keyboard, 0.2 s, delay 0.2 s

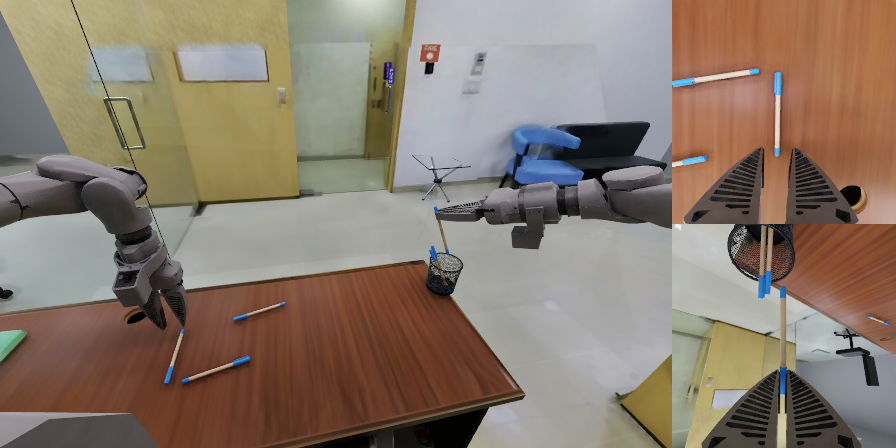R 275 331 619, -69 42 59, -63 4 -77, 7. L -386 527 440, 0 100 1, -98 0 -22, 35. Base. Camera 589, 0 50 86, 100 0 0

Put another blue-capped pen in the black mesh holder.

R> d19 f13 w7 i2 e4 j3 x3
